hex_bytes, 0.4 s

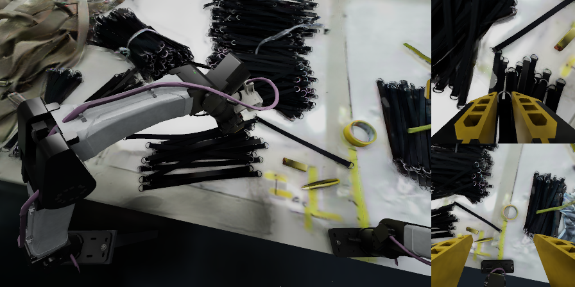R 463 275 231, 0 90 43, 100 0 0, 94. L 63 486 288, 44 88 19, 42 -1 -91, 22. Camera 578, 1 91 40, 100 -1 0

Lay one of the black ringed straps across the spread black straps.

80080080080080080000086C97495C7F87E1810FFF
